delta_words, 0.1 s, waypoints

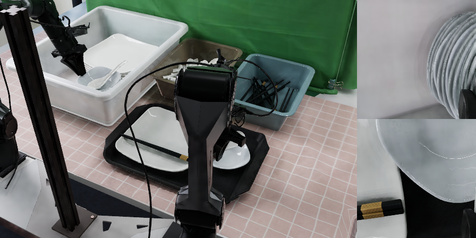R 94 724 770, -2 100 -8, 81 -3 -59, 12. L -311 676 1103, 39 92 -8, 79 -38 -47, 10. Camera 802, 0 62 78, 100 1 0

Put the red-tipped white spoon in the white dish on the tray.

R left 2 down 16 away 5 tipleft 1 close 12 L right 4 down 3 away 2 tipaway 1 ccw 1 close 1
